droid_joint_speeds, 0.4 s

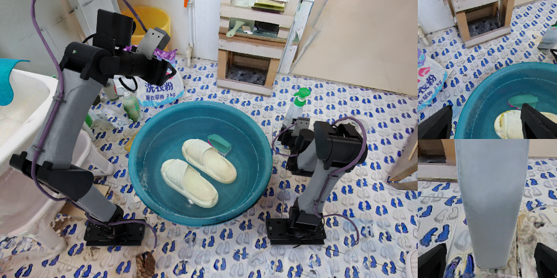R joints -9 108 21 70 0 1, 404 -374 84, 95 -15 -28, -16 -99 -1, 73. L joints -23 90 119 -65 13 9, 353 119 434, 63 -52 -58, -63 -77 1, 56. Camera -193 2 855, 57 -2 -82, -1 -100 1

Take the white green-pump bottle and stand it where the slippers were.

[0.00, -1.27, 0.11, -1.72, 0.00, 0.00, 0.17, 0.00, 0.00, 0.00, 0.00, 0.00, 0.00, 0.37]
